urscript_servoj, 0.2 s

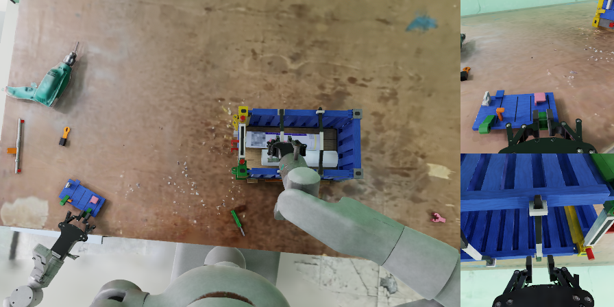R joints 139 33 -123 -118 -4 -15 57, 419 -76 257, 50 8 -86, -14 99 1, 22. L joints 71 26 -39 -90 -52 -33 -59, 140 453 37, 91 -32 -26, -34 -94 0, 11. Camera 265 32 1150, 12 2 -99, 16 -99 0
servoj([2.4312, 0.5805, -2.1492, -2.0589, -0.0646, -0.2667, 1.0011]) # right
rq_move(177) # right
servoj([1.2466, 0.4501, -0.6827, -1.5782, -0.9008, -0.5841, -1.0261]) # left
rq_move(214) # left

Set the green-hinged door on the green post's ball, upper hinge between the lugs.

servoj([1.2985, 0.4405, -0.7278, -1.6359, -0.9254, -0.5590, -1.0243]) # left
rq_move(255) # left
